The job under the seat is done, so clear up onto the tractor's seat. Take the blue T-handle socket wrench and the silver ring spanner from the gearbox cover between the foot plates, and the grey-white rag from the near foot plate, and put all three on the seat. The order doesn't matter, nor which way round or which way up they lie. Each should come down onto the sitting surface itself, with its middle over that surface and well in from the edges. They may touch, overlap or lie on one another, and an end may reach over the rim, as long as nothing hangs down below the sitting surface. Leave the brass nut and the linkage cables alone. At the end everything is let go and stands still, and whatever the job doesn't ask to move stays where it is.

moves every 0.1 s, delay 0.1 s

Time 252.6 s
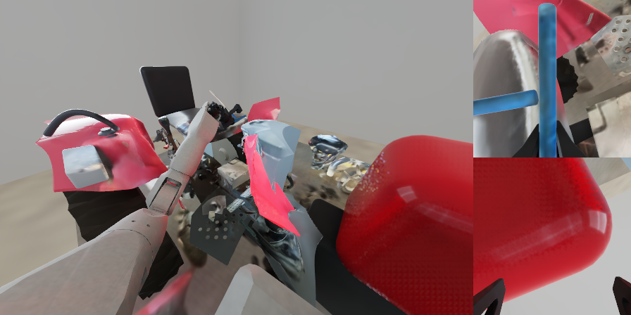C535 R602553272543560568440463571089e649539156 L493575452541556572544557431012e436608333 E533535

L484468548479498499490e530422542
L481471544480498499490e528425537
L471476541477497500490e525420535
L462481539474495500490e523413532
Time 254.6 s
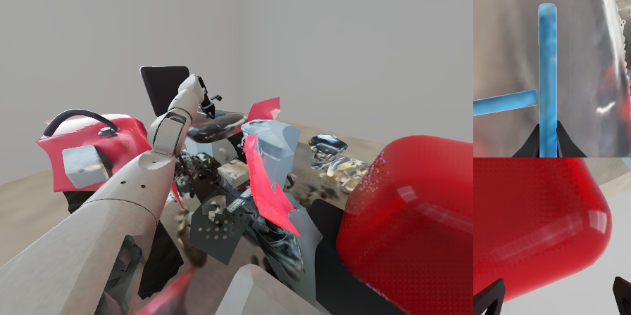C535 R602553272543560568440463571089e649539156 L459573465528594520554501416012e448553351 E533535

L500506496
L501506497e492507499
L501507497
L497505498
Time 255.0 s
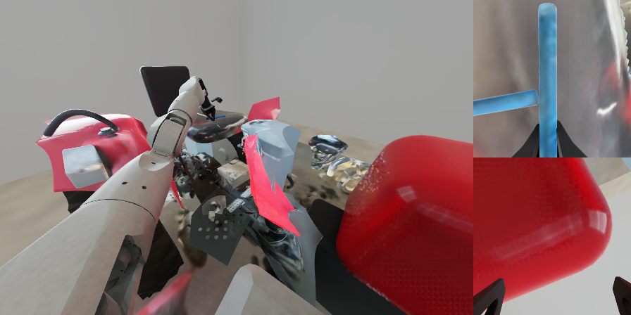C535 R602553272543560568440463571089e649539156 L460576465528594518553500415012e447555351 E533535

L497501499
L498501498
L501500498
hold
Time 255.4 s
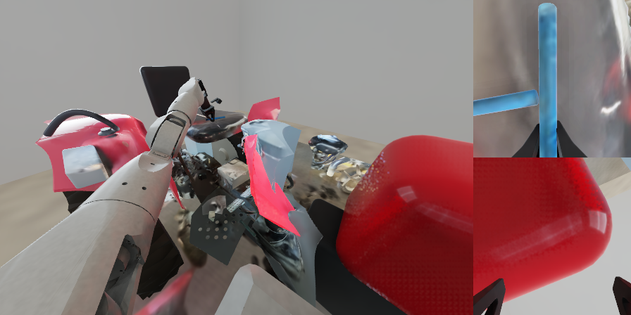C535 R602553272543560568440463571089e649539156 L459577465528594518554500416012e446556351 E533535

hold
hold
hold
L500500499500500499523
L500500499500500499523
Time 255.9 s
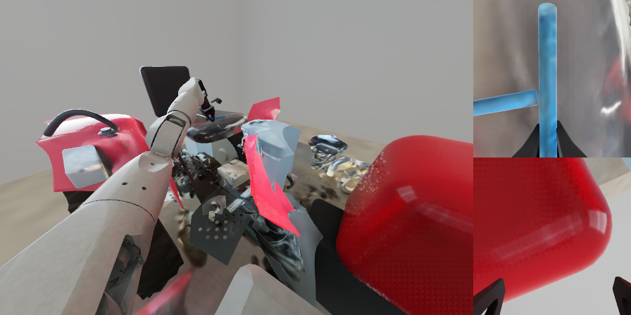C535 R602553272543560568440463571089e649539156 L459577465528594518554500416013e446556351 E533535

L500501499500500499518
L499503499
L500502499
L500503500
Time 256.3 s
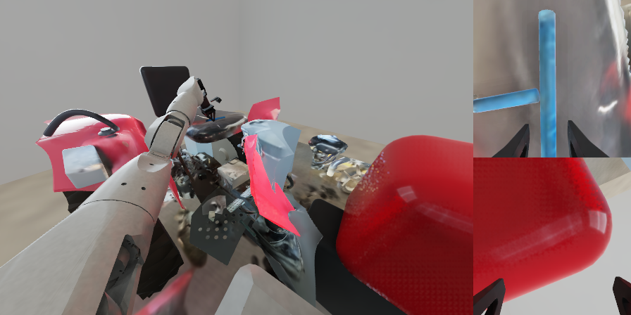C535 R602553272543560568440463571089e649539156 L459576465529594519554500416032e445556351 E533535

L500502500
L500495500
L500489500
L506481504503501499500
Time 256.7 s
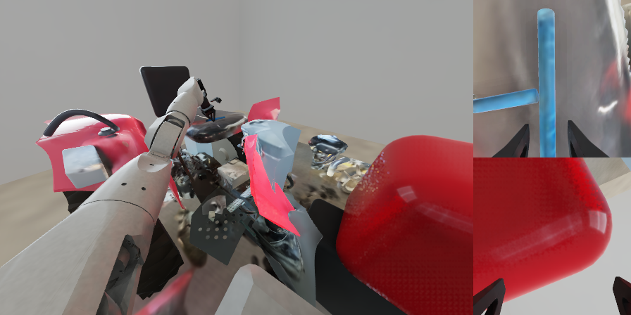C535 R602553272543560568440463571089e649539156 L459576465529594519554500416032e445556351 E533535

L512473509506501498500
L524475514512502497500
L533480516515502495500
L523494510510502497500
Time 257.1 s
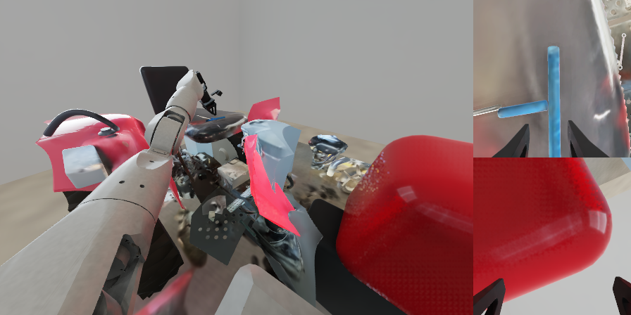C535 R602553272543560568440463571089e649539156 L464565469534589529553507416032e446554351 E533535

L523504505508503498500
L531501504512504496500
L528500501510504497500
L526509496506504498500
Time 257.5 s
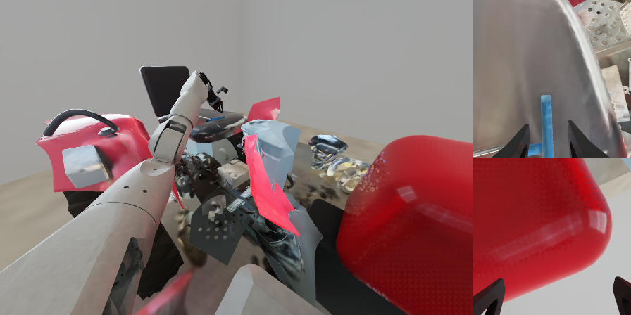C535 R602553272543560568440463571089e649539156 L475563471541582540550517415032e446563351 E533535

L530512494506505497500
L536512491507506497500
L537519489504506498500
L536523487502506498500
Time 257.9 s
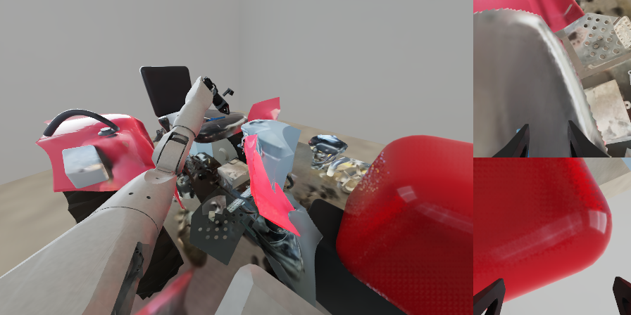C535 R602553272543560568440463571089e649539156 L486566468547576544545522414032e446574349 E533535

L534522488502506498500
L531523488502505499500
L530524488501505499500
L529525488501504498500
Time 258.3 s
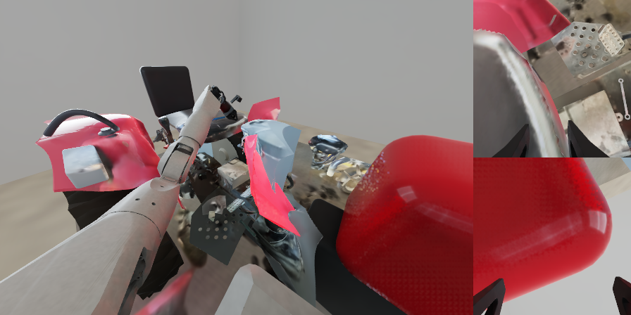C535 R602553272543560568440463571089e649539156 L498574463553574542539522411032e448583347 E533535

L527527488501503498500
L525530486501503498500
L523530486501503498500
L519532486500502498500
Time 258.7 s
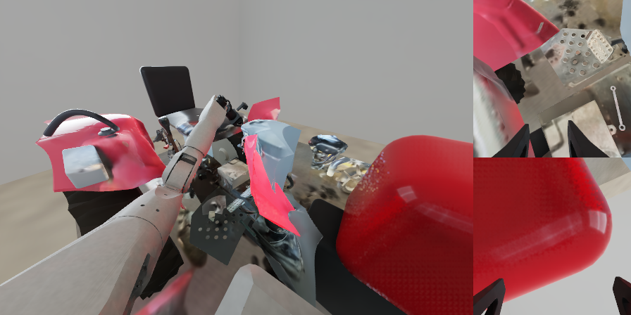C535 R602553272543560568440463571089e649539156 L508583458557572540536523409032e450593343 E533535

L516534486500500497500
L511526490
L508530489500500498500
L506531489500499497500
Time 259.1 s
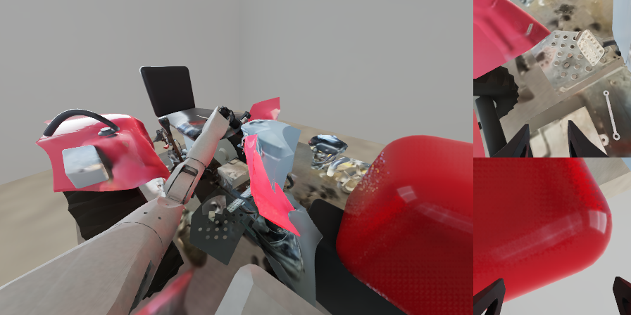C535 R602553272543560568440463571089e649539156 L513595453560569540536522409032e450604338 E533535

L503535487499498496500
L502542486499498496500e505534478
L502529490e507523484
L504530490499499498500
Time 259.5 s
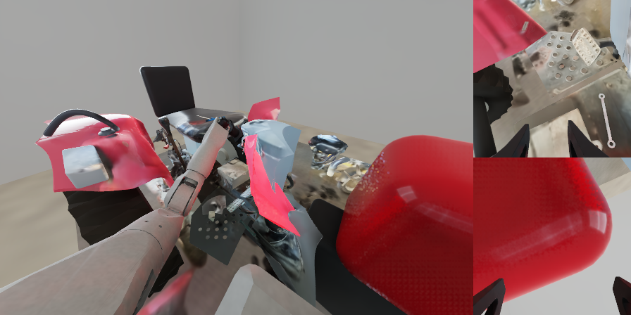C535 R602553272543560568440463571089e649539156 L513606449563566541540518410032e450614332 E533535

L504528488499499497500
L500522491499498497500
L501531489498499497500
L503534487498499495500
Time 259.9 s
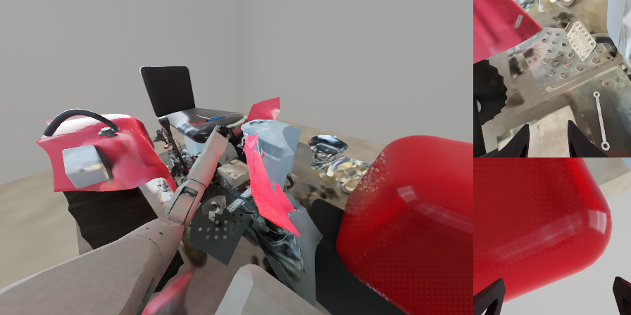C535 R602553272543560568440463571089e649539156 L513615445565564541542516410032e451621326 E533535

L503528489498499496500
L506532489497500498500
L508532490496500497500
L508530492496500496500e514514486
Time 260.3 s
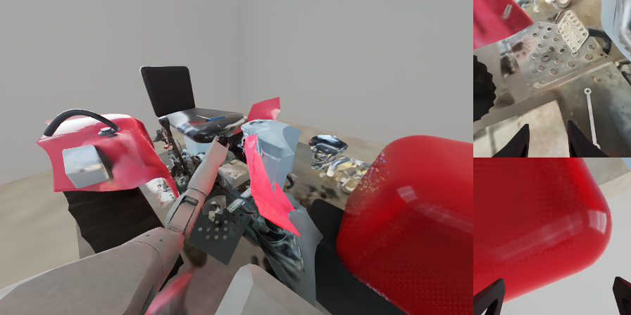C535 R602553272543560568440463571089e649539156 L515627441568562539543510410032e452628320 E533535

L511533493496500497500e517511488
L518538491494500497500
L522537490493501497500
L513523495496500498500
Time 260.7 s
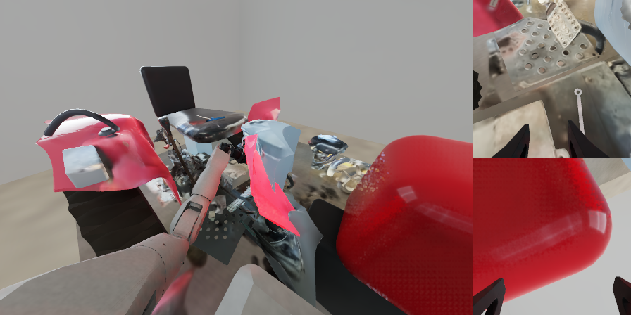C535 R602553272543560568440463571089e649539156 L519639438571561535543502410032e457631316 E533535

L514520498496500499500
L519524499495500499500
L521525500494500499500
L518517498496501499500
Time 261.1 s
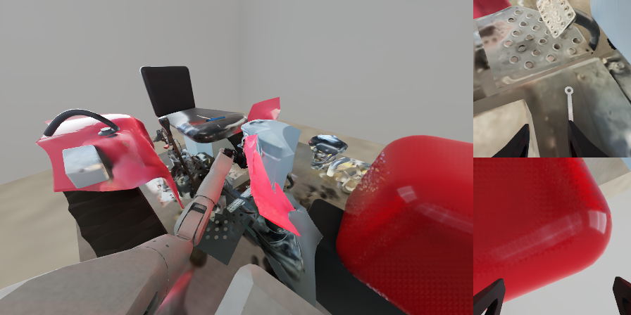C535 R602553272543560568440463571089e649539156 L524649436572563530543494410032e462632316 E533535

L517511499498500500500
L514511501498500500500
L514509501498500500500
L511507502
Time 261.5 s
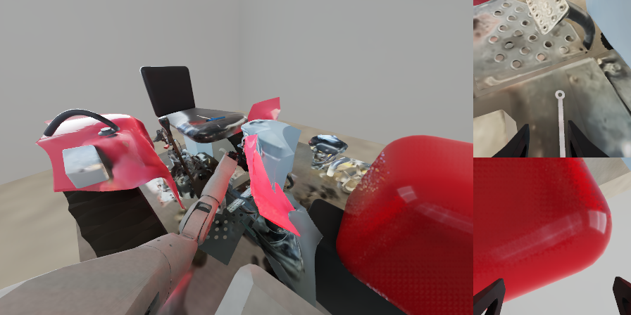C535 R602553272543560568440463571089e649539156 L530655436572564527542490410032e466631316 E533535

L511507500499500500500
L509507500
L507505501499499500500
L507505501
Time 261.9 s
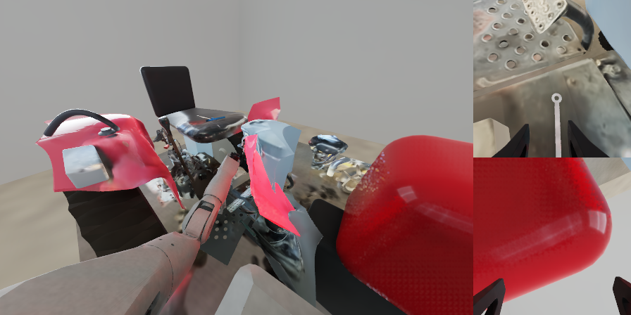C535 R602553272543560568440463571089e649539156 L533658435572564525542488410032e468630317 E533535

L508504501499500501500
L508505500
L505501501
L502500501
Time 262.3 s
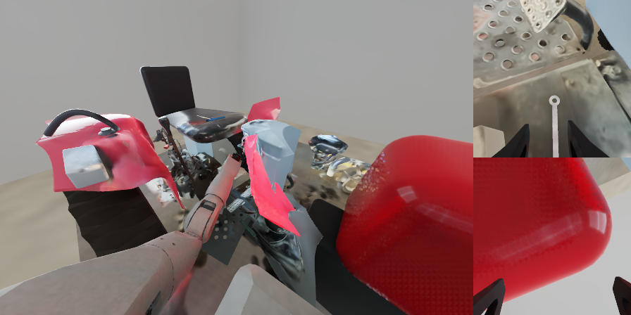C535 R602553272543560568440463571089e649539156 L535659435572565524542487410032e470629317 E533535

hold
hold
L509507498496495498500
L516515494493491497500
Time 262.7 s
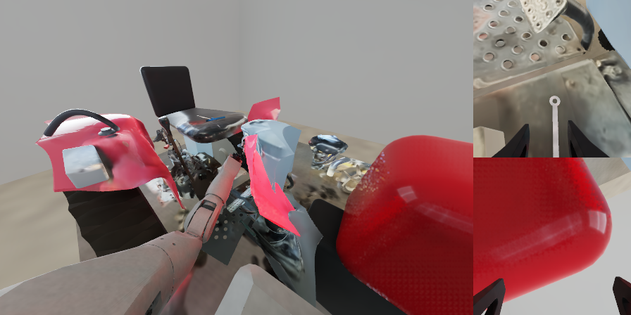C535 R602553272543560568440463571089e649539156 L535660436572565525544486411032e471630317 E533535

L523520487493492498500
L526522484495495499500
L519523487497496500500
L512520491498496501500
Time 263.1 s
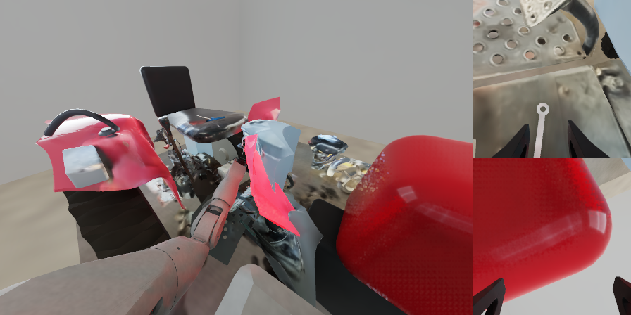C535 R602553272543560568440463571089e649539156 L543667433570566528552480417032e477632313 E533535

L506519495499498504500
L501521499500499506500
L498514501501500504500
L498511501502501505500
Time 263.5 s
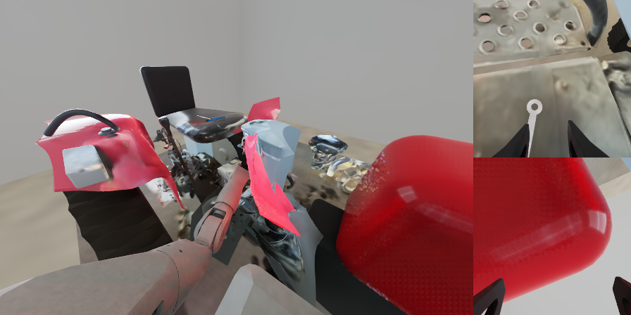C535 R602553272543560568440463571089e649539156 L546675430566570529556481419032e480633310 E533535

L497510502504502507500e504499500
L496509503504502507500e503499501
L498508502502501504500
L500505500
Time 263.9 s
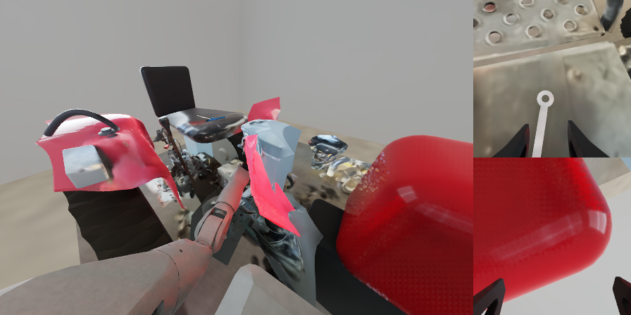C535 R602553272543560568440463571089e649539156 L544679431560574531555490417032e481633311 E533535

L497504501502501504500
L496505502504502506500
L495506501504502506500
L493506501504501506500
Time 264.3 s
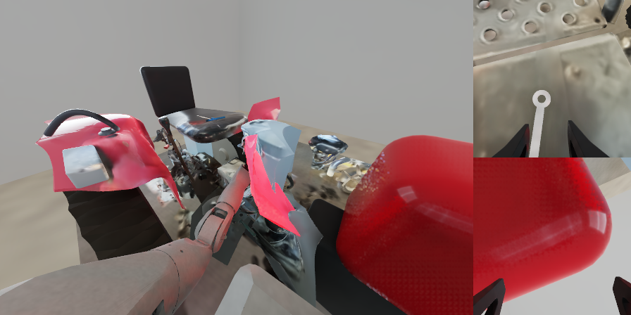C535 R602553272543560568440463571089e649539156 L545681431556576532554495416032e481633311 E533535

L493504502503501504500
L496503500
L497501500
L498500500
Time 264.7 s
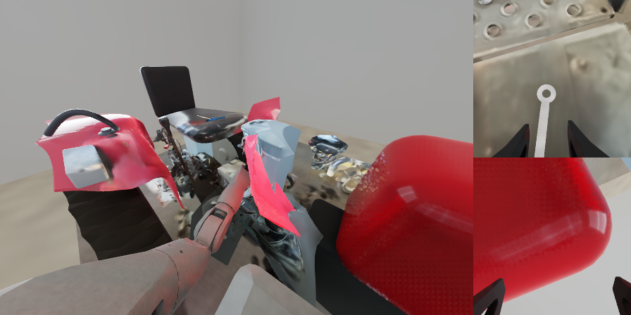C535 R602553272543560568440463571089e649539156 L543683431553578533553500415032e480633310 E533535

L498501500
L498501500
hold
hold
hold
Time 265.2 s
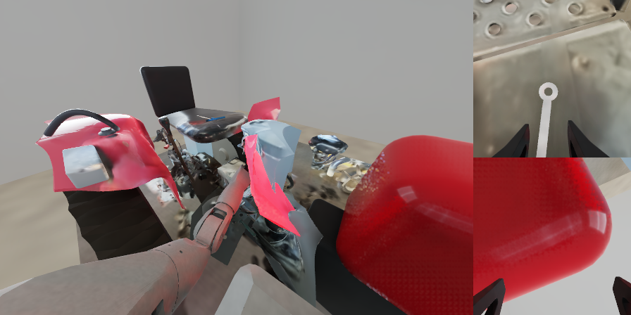C535 R602553272543560568440463571089e649539156 L543683431553578534553500415032e480633310 E533535

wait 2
L500502500
L500505500500500501500
L500507500
L500507501
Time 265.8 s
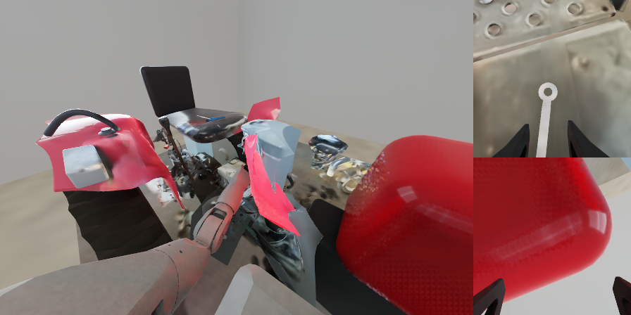C535 R602553272543560568440463571089e649539156 L543684431553578534553501415032e480633310 E533535

L500508500
L501506500
L501506501
L500508501
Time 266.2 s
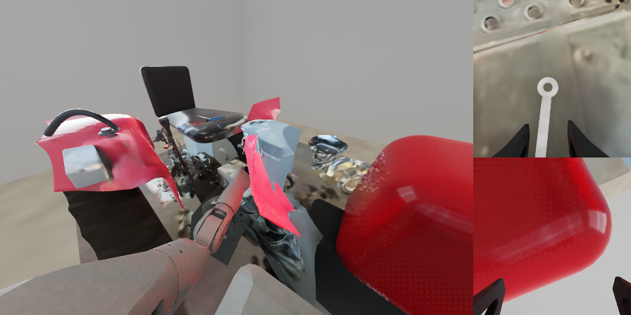C535 R602553272543560568440463571089e649539156 L542686431553578534552501415032e480633311 E533535

L500509500
L500510499
L500500500500500500500
L500500500
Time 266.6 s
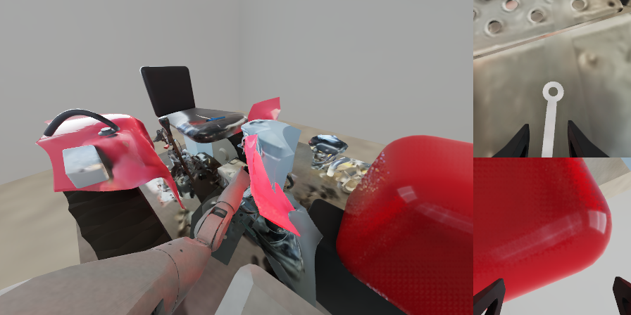C535 R602553272543560568440463571089e649539156 L542686433553577534552502415032e480632311 E533535

hold
L501502499
L501504499
L501506499
L500506499500500500467
L499506499500500500467
L500506496498500500481
